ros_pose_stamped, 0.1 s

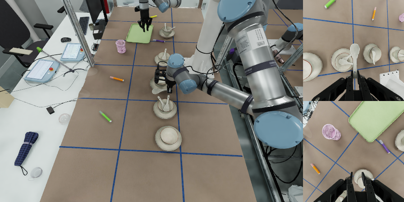R 484 -195 252, -5 15 -99, -80 -60 -5, 34. L 295 450 223, 2 -23 -97, -7 -97 23, 16. Camera 385 1103 1016, 2 -57 -82, -100 -4 0
right_pose: {position: {x: 0.4841, y: -0.1950, z: 0.2523}, orientation: {x: -0.894, y: 0.442, z: 0.055, w: 0.058}}
right_gripper: {position: 0.0343}
left_pose: {position: {x: 0.2953, y: 0.4503, z: 0.2226}, orientation: {x: 0.993, y: -0.032, z: 0.012, w: 0.114}}
left_gripper: {position: 0.0163}

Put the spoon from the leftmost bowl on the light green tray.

right_pose: {position: {x: 0.4565, y: -0.0759, z: 0.2615}, orientation: {x: -0.835, y: 0.542, z: 0.077, w: 0.057}}
right_gripper: {position: 0.0341}
left_pose: {position: {x: 0.3275, y: 0.3351, z: 0.2133}, orientation: {x: 0.970, y: -0.181, z: 0.059, w: 0.150}}
left_gripper: {position: 0.0000}
